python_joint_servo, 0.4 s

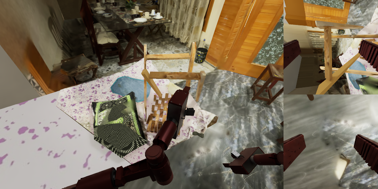R joints 130 -56 -90 -74 47 73 -45, 546 -502 80, 30 18 -94, 55 -83 1, 76. L joints 23 105 -20 -81 32 52 23, 655 -178 500, 85 -51 -16, -18 0 -98, 92. Base. Camera 257 2 921, 71 1 -70, 0 -100 -2
right.servo_j([2.271, -0.975, -1.564, -1.289, 0.822, 1.272, -0.789])
right.gripper.move(0.076)
left.servo_j([0.401, 1.832, -0.345, -1.406, 0.563, 0.913, 0.398])
left.gripper.move(0.092)
base.move(0.000, 0.000, 0.000)

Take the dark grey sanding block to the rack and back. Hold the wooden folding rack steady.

right.gripper.move(0.075)
base.move(0.020, -0.004, 0.024)
